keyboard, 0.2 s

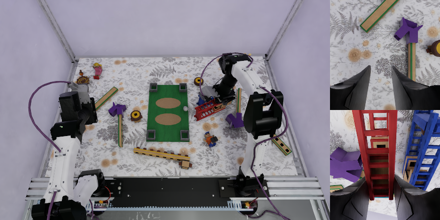R 259 843 544, -20 97 -12, -41 3 91, 31. L -323 772 439, -8 64 76, 99 1 10, 33. Camera 944, -1 86 51, 100 1 0

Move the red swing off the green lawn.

R> d2 f13 w2 q1 x31 L> x1
